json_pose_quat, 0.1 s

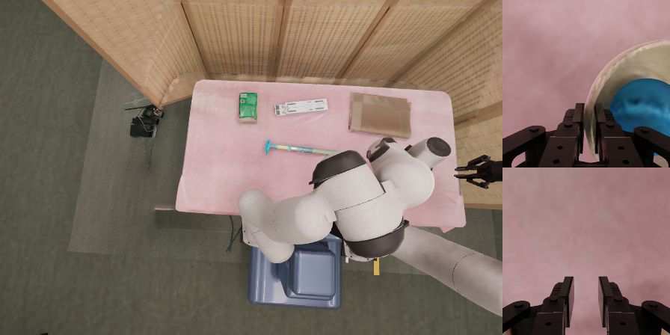R 298 -550 192, 2 25 -97, -100 10 0, 20. L 256 -299 116, -16 -19 -97, -62 -74 25, 7. Camera 89 305 1023, 14 2 -99, 13 -99 0
{"right": {"position": [0.298, -0.550, 0.192], "rotation": [0.093, -0.667, 0.734, 0.087], "gripper": 0.020}, "left": {"position": [0.256, -0.299, 0.116], "rotation": [0.118, 0.932, -0.340, -0.044], "gripper": 0.007}}

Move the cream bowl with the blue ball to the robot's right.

{"right": {"rotation": [0.093, -0.668, 0.734, 0.087]}, "left": {"position": [0.256, -0.302, 0.112], "rotation": [0.121, 0.930, -0.345, -0.045], "gripper": 0.000}}
